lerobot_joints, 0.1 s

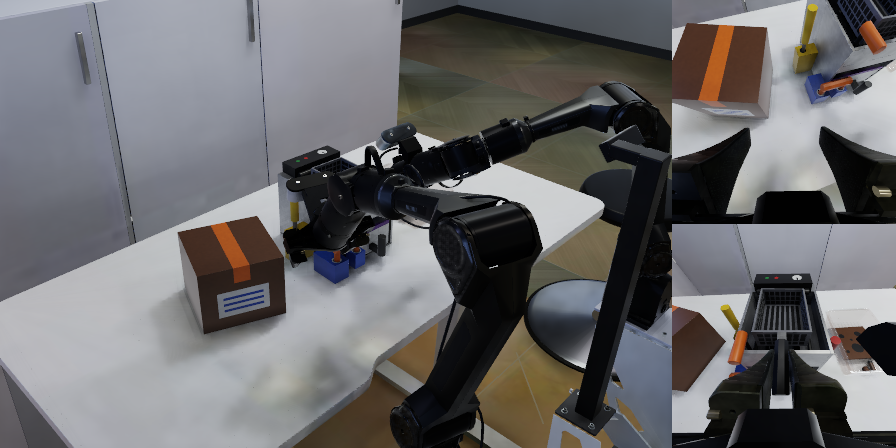R joints 51 102 -77 -63 46 91, 398 -17 167, 83 0 -56, -1 -100 -2, 16. L joints -13 74 -54 -8 38 6, 328 189 151, 55 -17 -82, -28 -96 0, 81. Camera -366 801 762, 63 -58 -52, -68 -73 0
{"right_j1.pos": 50.8, "right_j2.pos": 102.1, "right_j3.pos": -76.5, "right_j4.pos": -63.4, "right_j5.pos": 45.7, "right_j6.pos": 90.6, "right_grip.pos": 16, "left_j1.pos": -13.3, "left_j2.pos": 74.1, "left_j3.pos": -53.6, "left_j4.pos": -8.1, "left_j5.pos": 37.5, "left_j6.pos": 6.2, "left_grip.pos": 81}

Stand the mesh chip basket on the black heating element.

{"right_j1.pos": 50.9, "right_j2.pos": 103.4, "right_j3.pos": -75.7, "right_j4.pos": -64.5, "right_j5.pos": 45.6, "right_j6.pos": 92.2, "right_grip.pos": 0, "left_j1.pos": -13.3, "left_j2.pos": 74.1, "left_j3.pos": -53.6, "left_j4.pos": -8.1, "left_j5.pos": 37.5, "left_j6.pos": 6.2, "left_grip.pos": 82}
